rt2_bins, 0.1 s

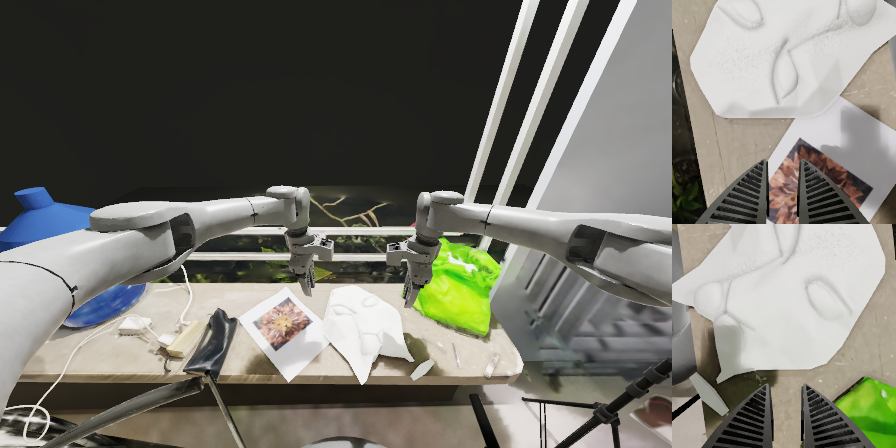R 560 -204 144, 0 5 -100, 99 -13 0, 29. L 607 113 146, 4 -7 -100, -98 19 -5, 30. Base. Camera 40 25 731, 86 0 -50, 0 -100 0

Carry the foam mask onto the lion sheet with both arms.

0 127 128 125 128 129 128 192 128 128 128 128 128 128 191 128 128 128
